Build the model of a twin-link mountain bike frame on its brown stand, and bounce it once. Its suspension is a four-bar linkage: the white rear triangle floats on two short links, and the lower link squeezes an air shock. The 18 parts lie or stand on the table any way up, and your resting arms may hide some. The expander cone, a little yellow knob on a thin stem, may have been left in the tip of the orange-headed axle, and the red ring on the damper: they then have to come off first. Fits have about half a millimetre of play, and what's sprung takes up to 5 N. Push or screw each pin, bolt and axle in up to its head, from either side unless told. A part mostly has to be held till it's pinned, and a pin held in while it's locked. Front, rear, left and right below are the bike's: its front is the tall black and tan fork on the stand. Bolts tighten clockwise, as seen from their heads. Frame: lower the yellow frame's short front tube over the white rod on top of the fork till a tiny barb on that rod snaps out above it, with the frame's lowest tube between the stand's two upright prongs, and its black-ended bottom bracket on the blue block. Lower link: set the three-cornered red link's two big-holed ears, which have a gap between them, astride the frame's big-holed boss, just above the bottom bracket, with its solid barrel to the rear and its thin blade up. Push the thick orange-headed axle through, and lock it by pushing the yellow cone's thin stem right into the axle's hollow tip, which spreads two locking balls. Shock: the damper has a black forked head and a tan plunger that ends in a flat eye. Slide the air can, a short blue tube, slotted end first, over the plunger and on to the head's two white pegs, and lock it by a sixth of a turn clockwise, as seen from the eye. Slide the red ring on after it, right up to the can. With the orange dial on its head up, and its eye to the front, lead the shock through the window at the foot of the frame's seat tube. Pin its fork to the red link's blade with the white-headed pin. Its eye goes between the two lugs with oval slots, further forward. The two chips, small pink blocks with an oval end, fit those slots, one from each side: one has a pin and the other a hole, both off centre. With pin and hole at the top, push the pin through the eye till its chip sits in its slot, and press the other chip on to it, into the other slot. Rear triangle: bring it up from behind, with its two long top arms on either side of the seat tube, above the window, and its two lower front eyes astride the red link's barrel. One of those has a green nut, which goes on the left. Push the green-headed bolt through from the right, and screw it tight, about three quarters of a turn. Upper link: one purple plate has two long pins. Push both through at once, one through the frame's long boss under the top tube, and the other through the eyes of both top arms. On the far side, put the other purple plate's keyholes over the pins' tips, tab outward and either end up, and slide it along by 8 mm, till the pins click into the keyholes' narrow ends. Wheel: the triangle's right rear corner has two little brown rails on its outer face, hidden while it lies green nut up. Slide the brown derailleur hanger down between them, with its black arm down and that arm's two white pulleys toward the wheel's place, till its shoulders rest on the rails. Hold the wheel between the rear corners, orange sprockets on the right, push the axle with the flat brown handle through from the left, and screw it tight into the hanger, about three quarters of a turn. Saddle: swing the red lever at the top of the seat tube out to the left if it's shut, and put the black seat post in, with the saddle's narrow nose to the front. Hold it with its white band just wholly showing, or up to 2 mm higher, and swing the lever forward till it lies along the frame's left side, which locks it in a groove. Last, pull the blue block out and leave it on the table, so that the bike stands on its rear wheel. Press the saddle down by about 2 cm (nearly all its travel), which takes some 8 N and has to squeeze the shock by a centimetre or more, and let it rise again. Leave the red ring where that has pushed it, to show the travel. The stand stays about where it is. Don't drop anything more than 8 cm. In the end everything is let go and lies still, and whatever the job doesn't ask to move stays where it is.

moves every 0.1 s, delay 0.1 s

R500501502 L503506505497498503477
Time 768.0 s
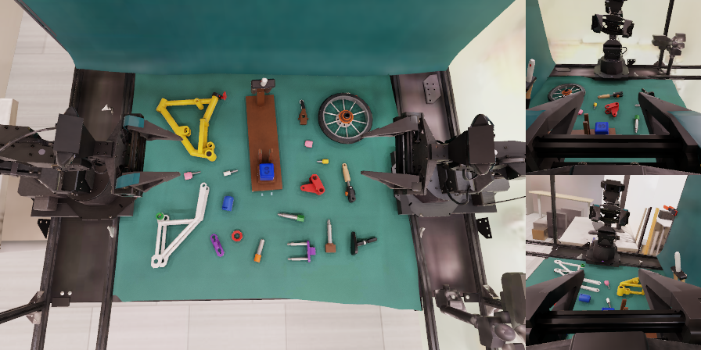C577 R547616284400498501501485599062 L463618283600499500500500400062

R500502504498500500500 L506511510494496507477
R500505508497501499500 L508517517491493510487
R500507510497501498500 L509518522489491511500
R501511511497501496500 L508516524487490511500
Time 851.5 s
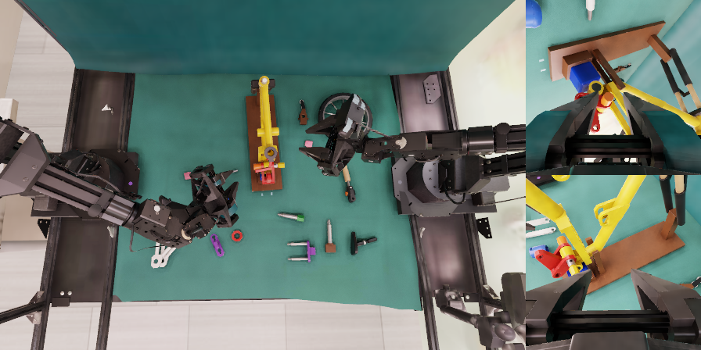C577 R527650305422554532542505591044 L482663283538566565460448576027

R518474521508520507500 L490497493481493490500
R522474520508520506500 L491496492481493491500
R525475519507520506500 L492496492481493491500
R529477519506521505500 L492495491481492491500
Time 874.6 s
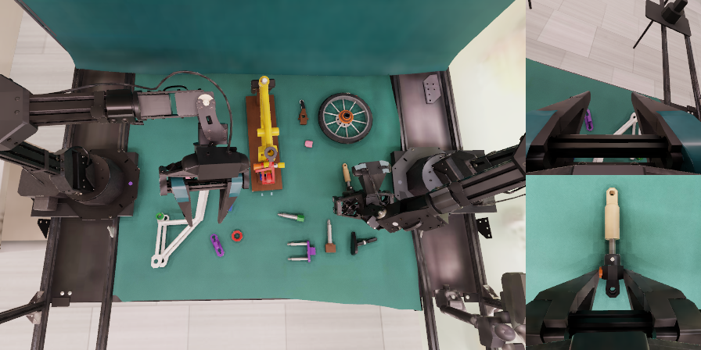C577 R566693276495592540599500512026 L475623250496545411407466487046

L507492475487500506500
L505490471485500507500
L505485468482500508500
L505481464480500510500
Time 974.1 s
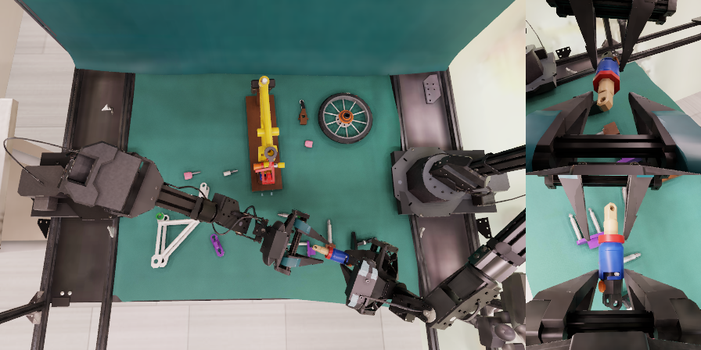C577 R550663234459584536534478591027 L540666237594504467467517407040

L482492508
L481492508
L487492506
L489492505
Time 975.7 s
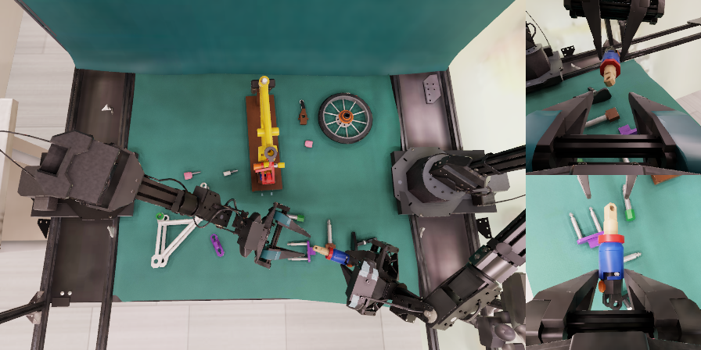C577 R550663233459584536533478592027 L529663241595503468468517407040

L498499501
hold
hold
hold
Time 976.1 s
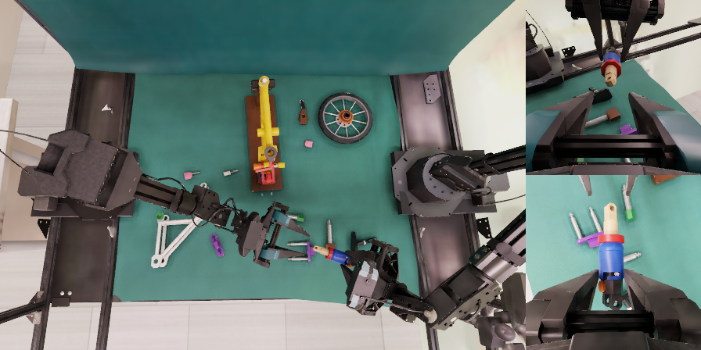C577 R550663233459584536533478592027 L528663241595503468468517407040

hold
L497499501500500504489
L493498503500501509489
L487498506500500515494
L483499509500500518500
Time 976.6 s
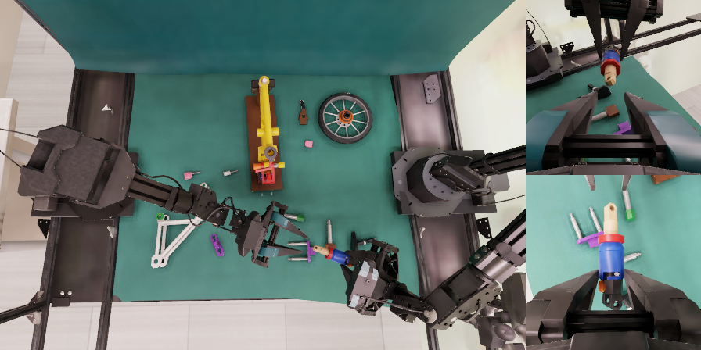C577 R550663233459584536533478592027 L527662241594509467466516407030

L478500513500498520500
L475502516501498521500
L471503518502496522500
L468504522503495522500
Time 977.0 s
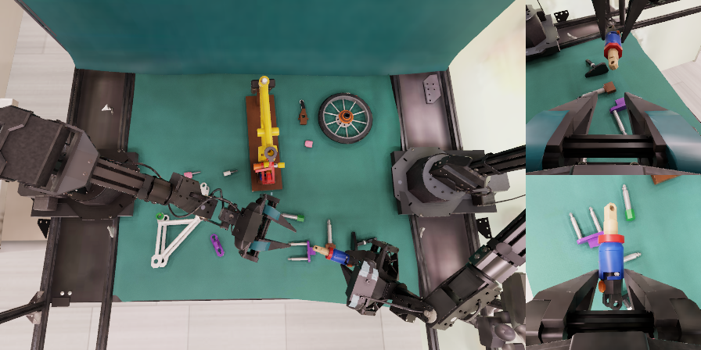C577 R550663233459584536533478592027 L518661247589533470466507406030

L466506523503494521500
L465506525503493519500
L475506518503494513500
L475507518503494513500
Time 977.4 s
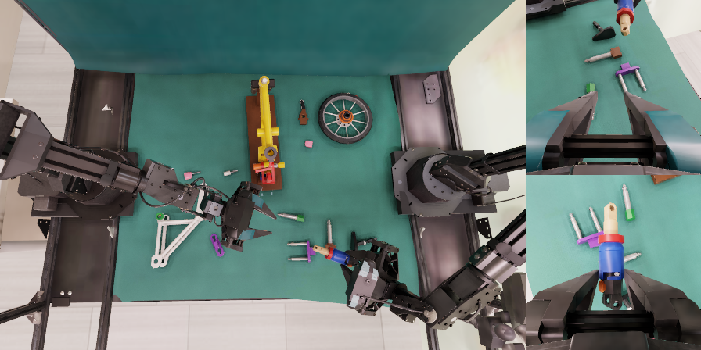C577 R550663233459584536533478592027 L508661253583550476471503404030

L471508520503493515500
L474506519502493513500
L476511523502492513500
L475518526501490514500
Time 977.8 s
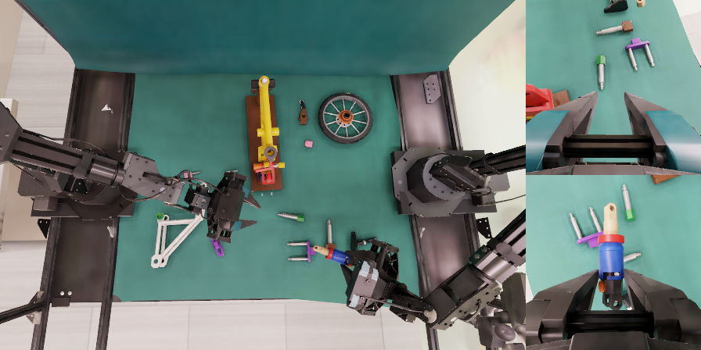C577 R550663233459584536533478592027 L498661260577562484477503403030

L479516523501491512500
L481521524501490511500
L481526526500488512500
L485524523500490511500
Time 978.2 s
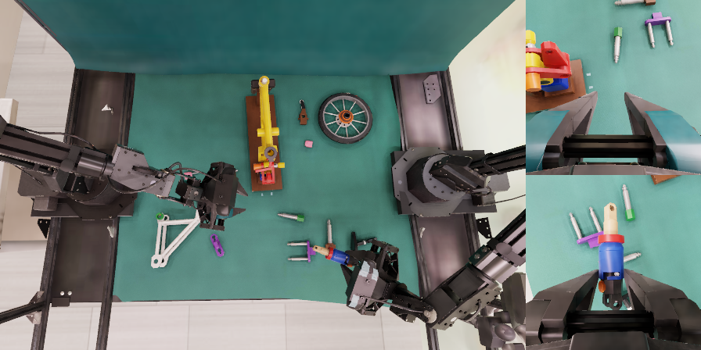C577 R550663233459584536533478592027 L490666269569572494491500400030

L484524524500489511500
L481525526499487512500
L483522521499490510500
L481522523499489510500
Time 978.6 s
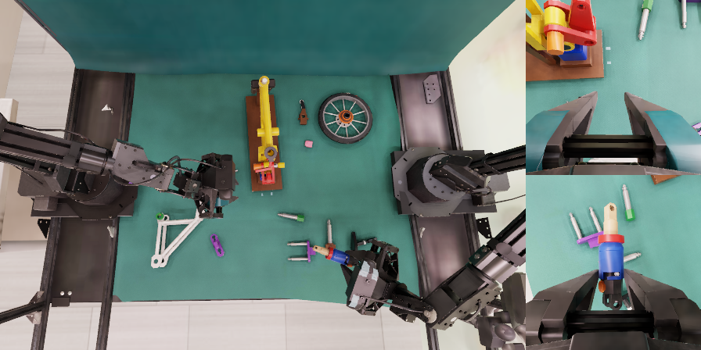C577 R550663233459584536533478592027 L484672277561579502504499400030

L479523522499488511500
L481521520499489510500
L482519517500491509500
L484517514500492508500
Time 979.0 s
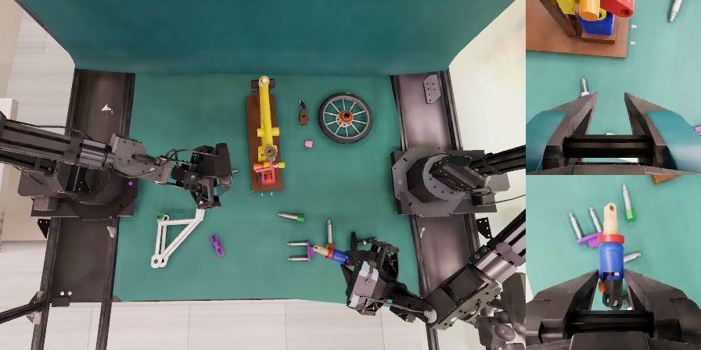C577 R550663233459584536533478592027 L478677284554584508517498401030

L485516513500493508500
L487514511500494507500
L489513508500495506500
L491511507500495505500
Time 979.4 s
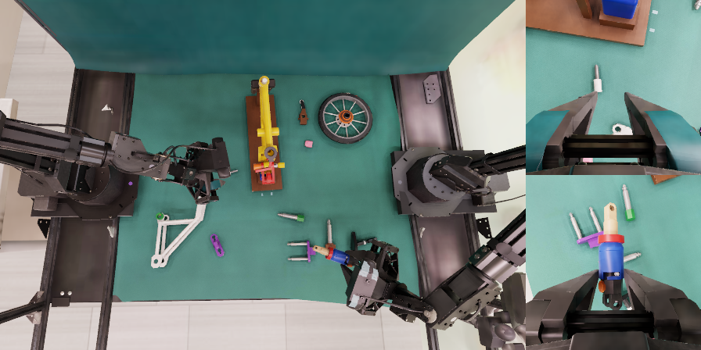C577 R550663233459584536533478592027 L475679288548587511524499403030

L492511506500496505500
L491511507500496505500
L491511506500496505500
L491511506500496505500
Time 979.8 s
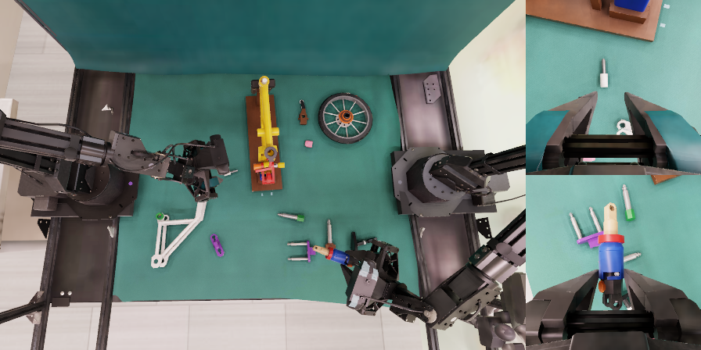C577 R550663233459584536533478592027 L473680289546588512527500404030

L494509504500497504500
L495508503500498504500
L496507501500499503500
L497507501500499503500
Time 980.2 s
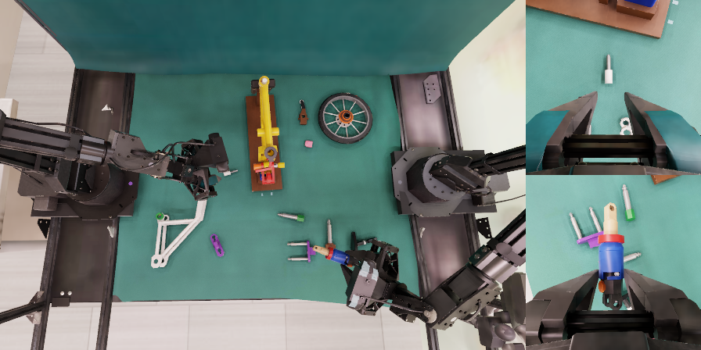C577 R550663233459584536533478592027 L472681290545589513529500404030

L497507501500499503500
L497507501
L497507501
L498506501
L499504500
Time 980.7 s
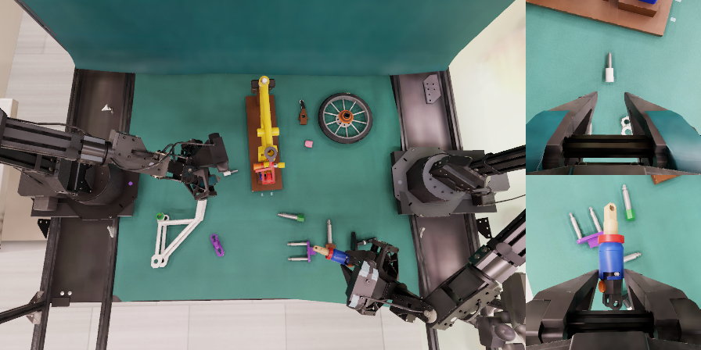C577 R550663233459584536533478592027 L471682290543589514530500404030

hold
hold
hold
hold
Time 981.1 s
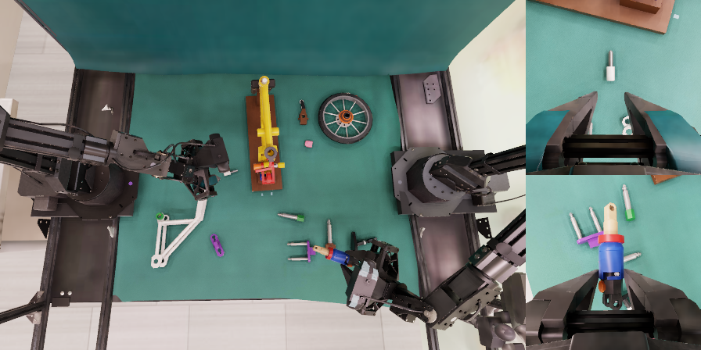C577 R550663233459584536533478592027 L471683290542590514530501405030

hold
L504504501
L506510502
L508513503
L510512504500501500500
L510511505
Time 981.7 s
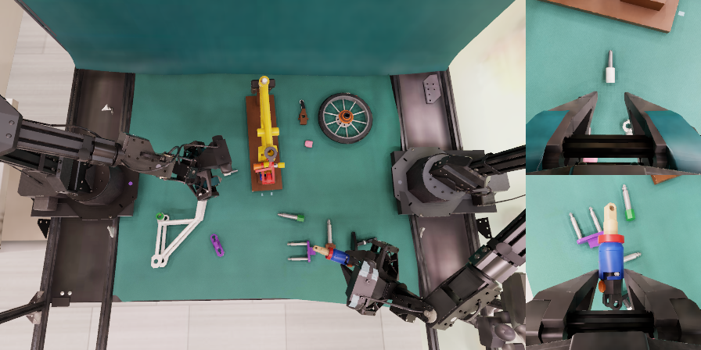C577 R550663233459584536533478592027 L471687291541590514530501405030

L510509504
L508507502
L508505502
L507505502
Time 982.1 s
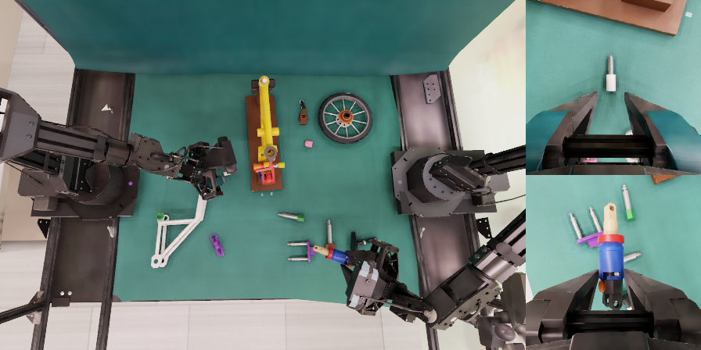C577 R550663233459584536533478592027 L473691292540591513529501404030

L506504502
L506503502
L506502502
L506501502
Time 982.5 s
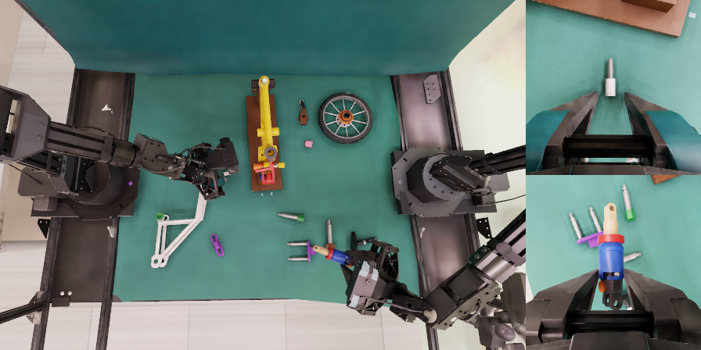C577 R550663233459584536533478592027 L474693292540591513529501404030

L505500502
L504499502
L504498501
L504497501
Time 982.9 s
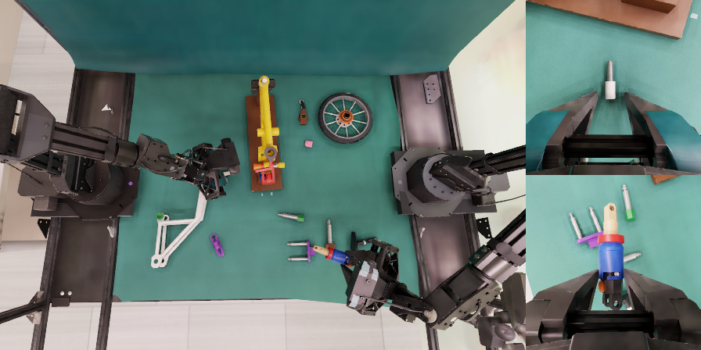C577 R550663233459584536533478592027 L475694292540590513529501404030

L504497501
L503497501
L502498501
L502498501
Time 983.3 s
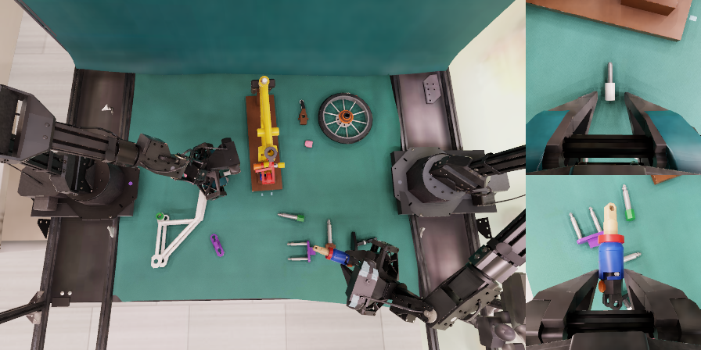C577 R550663233459584536533478592027 L475694292541590513529501404030

L501498500
hold
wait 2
L500499500500500500471
L501499500500500499471
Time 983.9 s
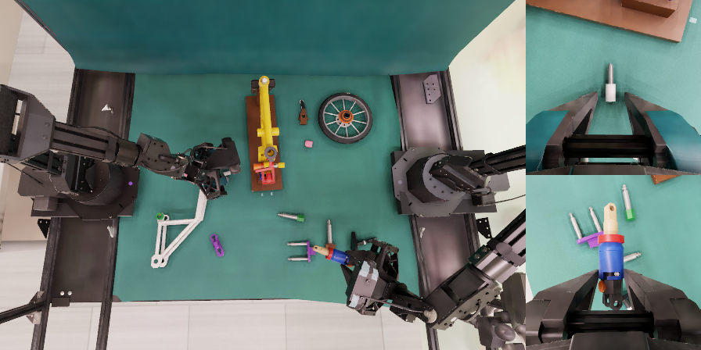C577 R550663233459584536533478592027 L476694292541590513529501404023

L501499500500500499484
L500499500500501500491
L499500500500500500491
L500499500500500500491
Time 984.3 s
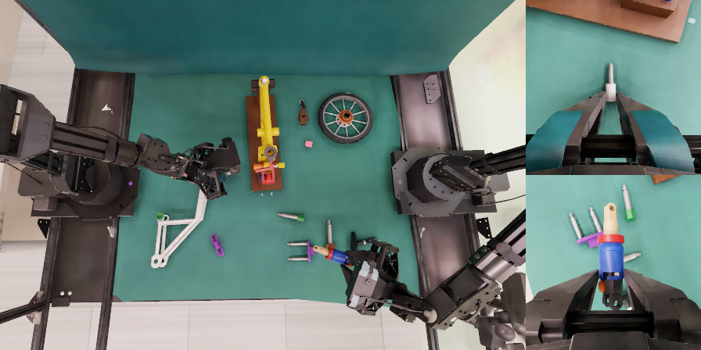C577 R550663233459584536533478592027 L476694292541590513529501404010

hold
hold
hold
hold
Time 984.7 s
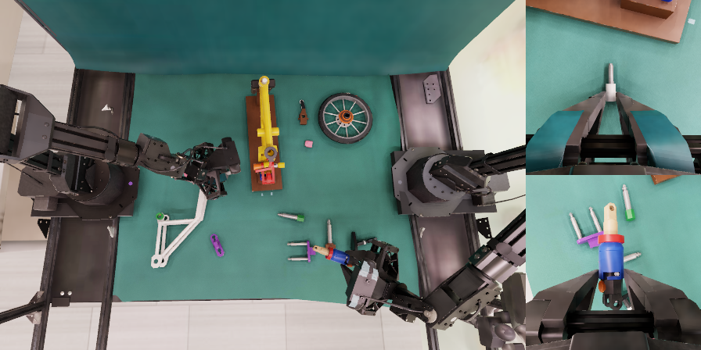C577 R550663233459584536533478592027 L476693292542590513529501404010

hold
R502505495496499497490
R504510489493498495490
R506514482488497492490
R507516479485498491490
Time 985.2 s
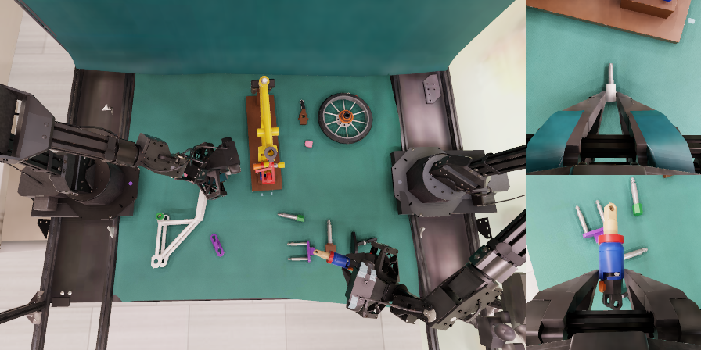C577 R552665230461587530530481594027 L476693292541590513529501404010

R505516476482499491490
R504514474480499491490
R503511472479499492490
R501509471479500494490
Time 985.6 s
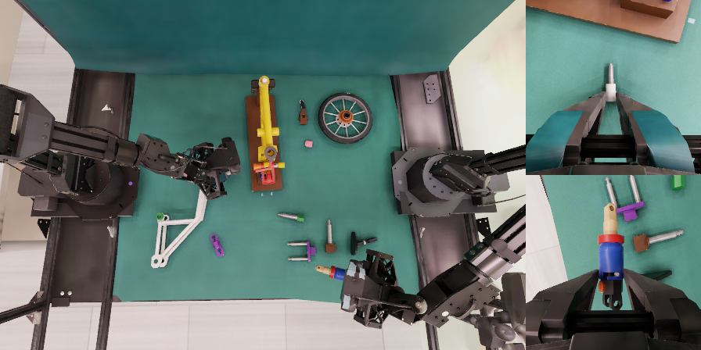C577 R554670220471596506524501597027 L476693292541590513529501404010

R498505470479501496490
R496502470479501496490
R492498471478502498490
R489495472478504499490
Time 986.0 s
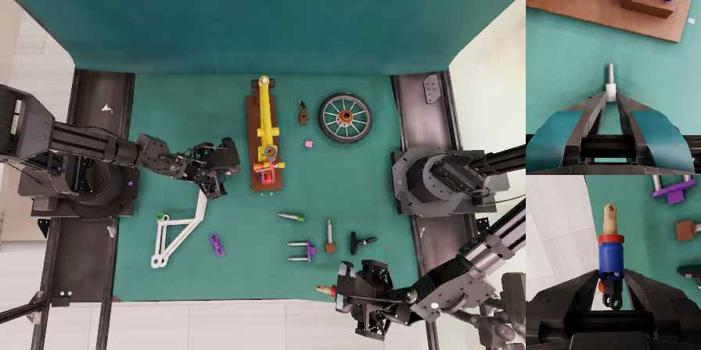C577 R554671210475596484524522595027 L476693292541590513529501404010

R485492474478506501490
R482490476479506502490
R477487479479507504490
R474485482480508505490
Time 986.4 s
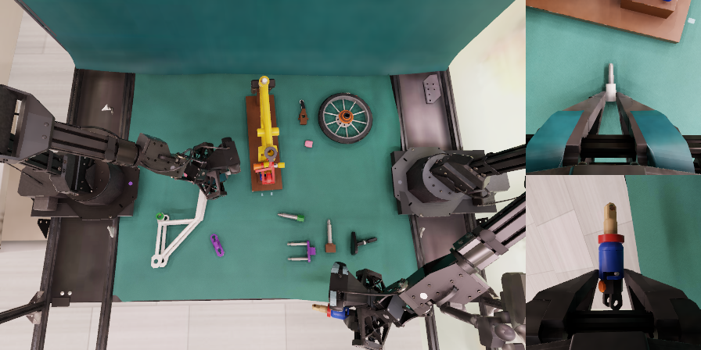C577 R549666200472587459527548583027 L476693292541590513529501404010

R471483487481510506490
R469482490481512507490
R466482495482513507490
R463480499484514508490
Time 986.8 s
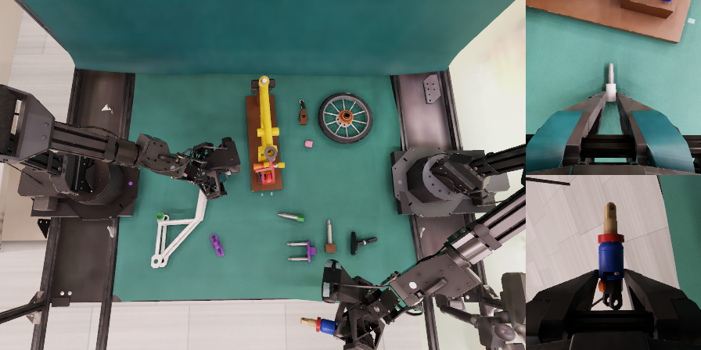C577 R540660195460573445531568567027 L476693292542590513529501404010

R461481506486516508490
R460481510487517509490
R460481515488517510490
R461482520489518510490
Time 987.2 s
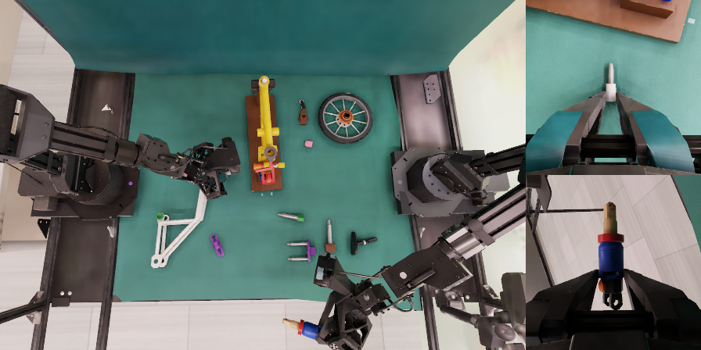C577 R528652196443559442534580549027 L476693292542590513529501404010

R462485526491519509490
R463486530493520508490
R474492522495514505490
R475493525497515505490
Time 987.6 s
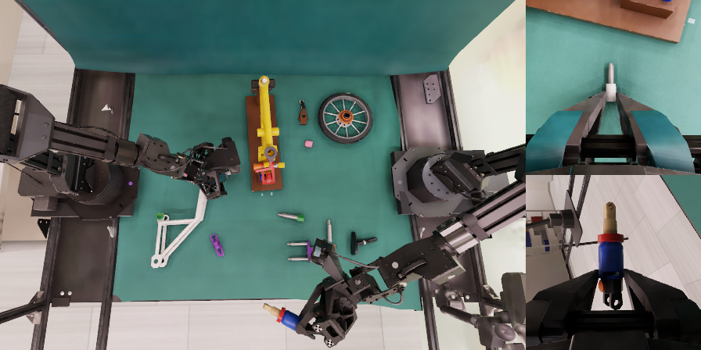C577 R517647204428548450534588534027 L476693292542590513529501404010

R474493530497517505490
R478495527498515504490
R479496531498516503490
R479497535499517504490
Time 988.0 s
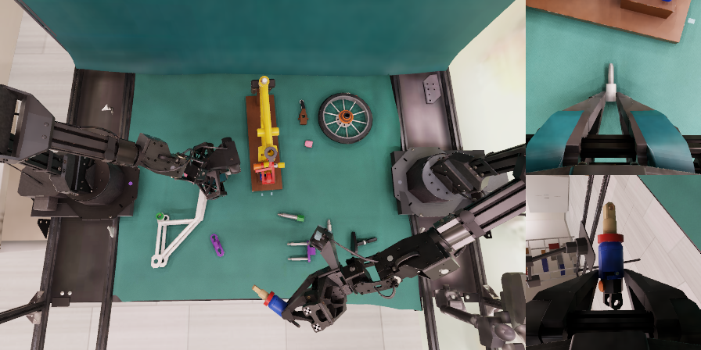C577 R512644210419543459534590527027 L476693292542590513529501404010

R482498531499514503490
R482500535500516503490
R483500539501518502490
R486500533501515502490
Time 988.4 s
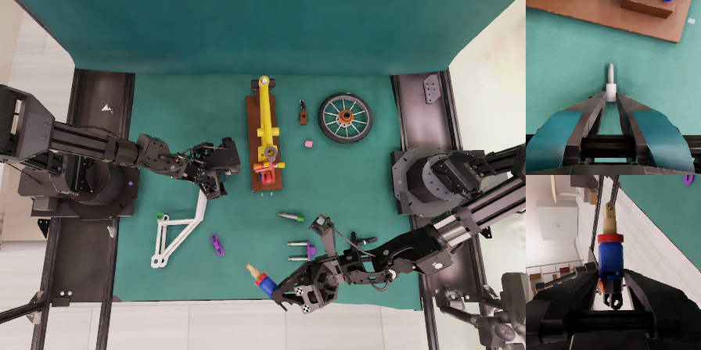C577 R507643219412539473535592519027 L476693292542590513529501404010

R488502536501516501490 L500495500
R489503541502518500490 L499491500
R491504536503515500490 L500490500
R493506539503516499490 L500481499500499500491
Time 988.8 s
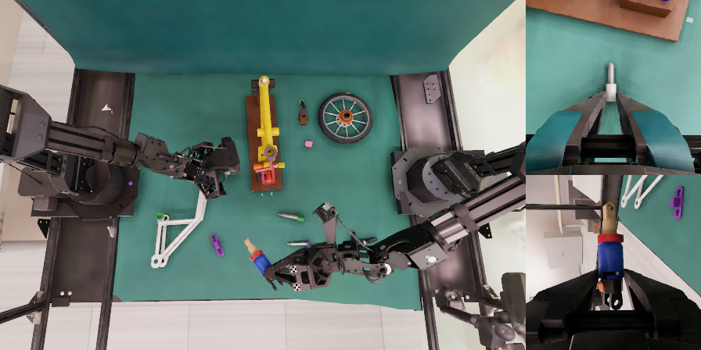C577 R503642232408538491537592513027 L475692292541590513528501404010

R495506542503518499490 L499471498501499501491
R496507535503515498490 L500474497
R499508538503515497490 L498483490504500506491
R501509542504517496490 L494489482508501511491
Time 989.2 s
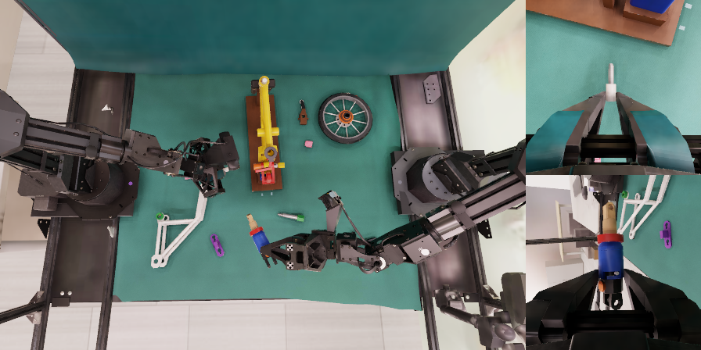C577 R502643242408539507540591508027 L475684292538591516530504405010

R501507535503514497490 L495493483507501509491
R504507537504515497490 L495490485510501508491
R507509540504517495490 L494487488513498509491
R506508534504514496490 L496490490511499507491
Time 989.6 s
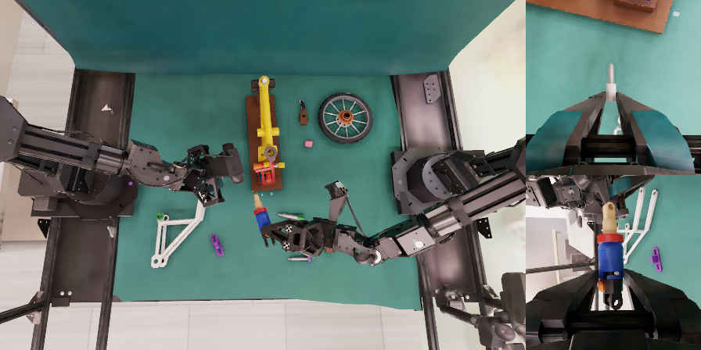C577 R503645253413542524544590503027 L472680287527593526530518406010

R507510536503514495490 L498491492512502506491
R509512539504514494490 L499491496515502505491
R508511533504511495490 L499493497513502504491
R505512532503507497490 L502494498514505503491
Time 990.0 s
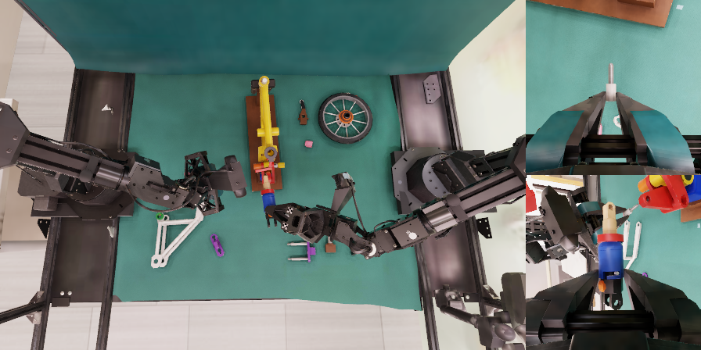C577 R505648263418545536548588499027 L472677285523590537528531409010

R502513530502504498490 L504495502516507503491
R500509524501503498490 L507493502518509503491
R500505515 L509491501519510503491
R500502507 L510490500519510501491
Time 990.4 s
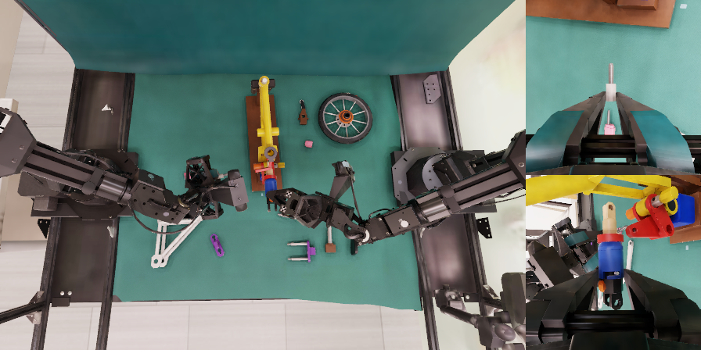C577 R506651271421547540550587497027 L473673286524581553517550415010

R501502504 L511488499520510500491
R500501504 L512485496520510499491
R500501504 L514484495520510498491
R500501503 L515482493520510497491
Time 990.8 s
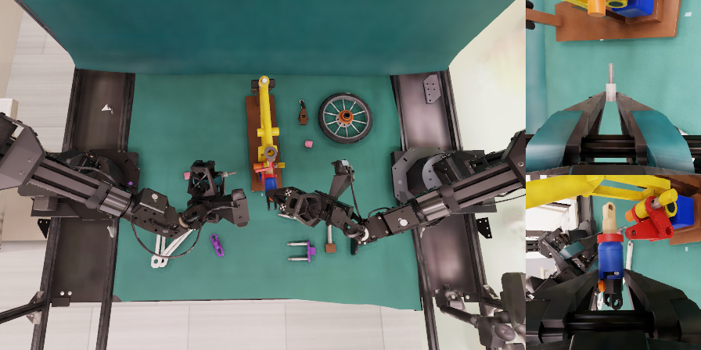C577 R506651271421547540550586498027 L477668286532568566507568427010

R500501503 L515481492520509496491
R500501503 L515482490517508495491
L514484490514507495491
L513487491512506496491
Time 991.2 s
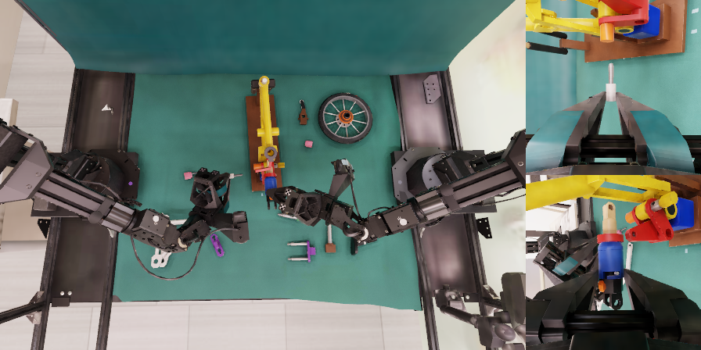C577 R506651271422547541551586498027 L481663283540555574503579439010

L512491494508504497491
L511495496505502497491
L511496497503501498491
L510498498503501498491
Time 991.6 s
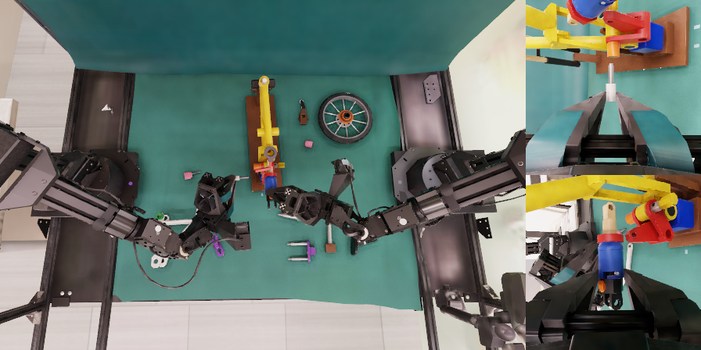C577 R506651272422547541551586498027 L486660281545548575503584445010

L510497499503501499491
L510498500503501499491
L508498501
L505499502
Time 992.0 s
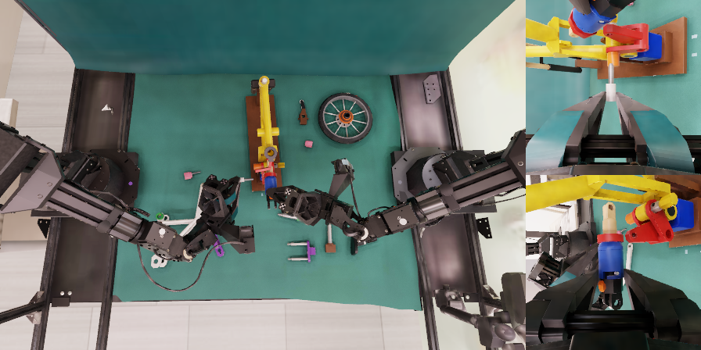C577 R506651272422547541551586498027 L488660281547546575503584446010

L503499502
L502500502
L502500501
hold
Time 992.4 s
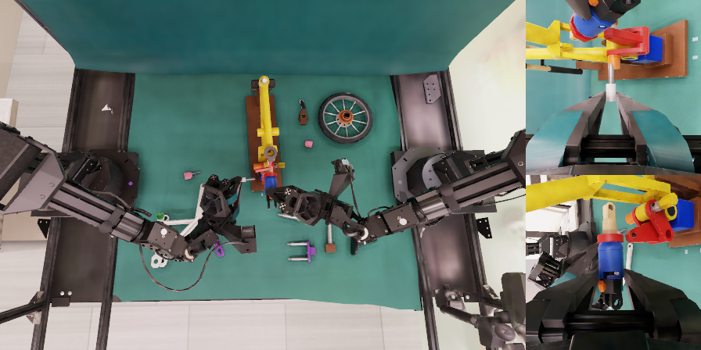C577 R506651272422547541551586498027 L489660281547546576503585447010

hold
hold
hold
hold
